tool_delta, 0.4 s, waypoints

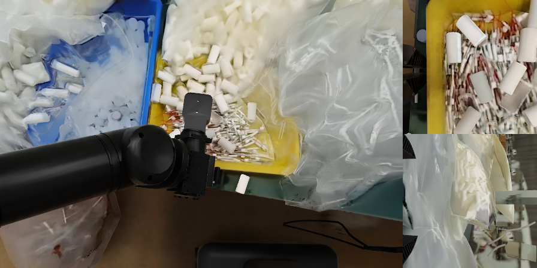R 682 535 175, -35 27 90, 93 1 36, 94. L -13 758 84, 0 100 3, 99 0 -13, 6. Camera 780, 1 97 22, 100 -1 0

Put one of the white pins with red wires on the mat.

L500500495500501500515
